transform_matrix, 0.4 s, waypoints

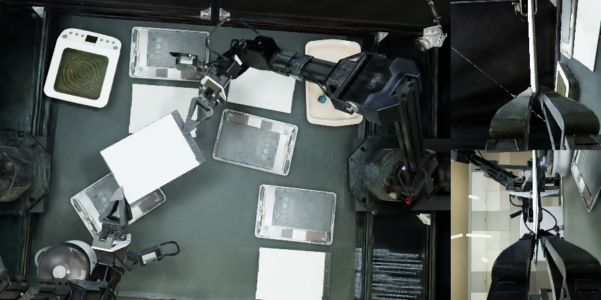R 98 33 135, -79 61 0, 0 1 -100, 3. L -35 173 134, 97 -22 0, 0 0 -100, 3. Camera 6 -12 840, 7 -6 -100, 0 -100 6
right matrix: 0.610 0.005 -0.793 0.098 0.793 0.006 0.610 0.033 0.008 -1.000 0.000 0.135; gripper: 0.003
left matrix: -0.224 0.004 0.975 -0.035 -0.975 -0.001 -0.224 0.173 0.000 -1.000 0.005 0.134; gripper: 0.003

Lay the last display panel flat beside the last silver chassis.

right matrix: 0.610 0.003 -0.793 0.097 0.793 0.004 0.610 0.032 0.006 -1.000 0.000 0.134; gripper: 0.000
left matrix: -0.224 0.004 0.974 -0.035 -0.975 -0.001 -0.224 0.173 0.000 -1.000 0.004 0.134; gripper: 0.024
